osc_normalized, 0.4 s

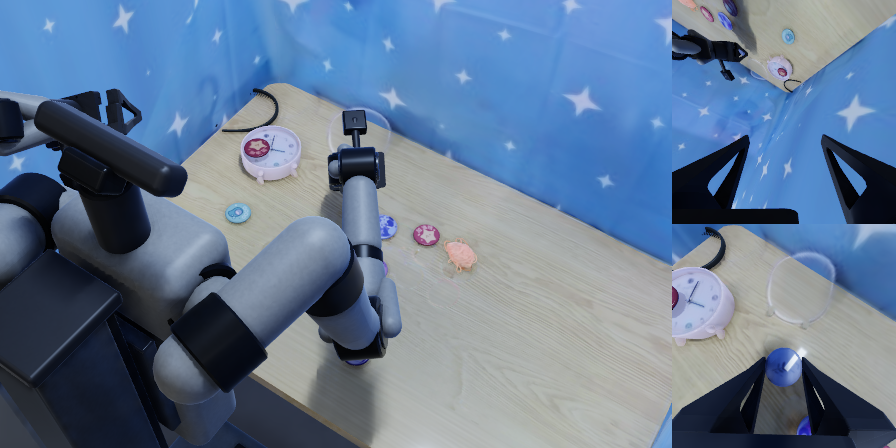R 533 48 54, 49 41 -76, 63 -78 -2, 43. L 197 269 341, 76 3 -65, -37 83 -41, 90. Camera -330 -496 1177, 52 35 -78, 56 -83 0

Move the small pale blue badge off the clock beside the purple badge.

[0.007, -0.010, -0.053, 0.000, 0.000, 0.000, 1.00, 0.000, 0.000, 0.000, 0.000, 0.000, 0.000, -0.99]
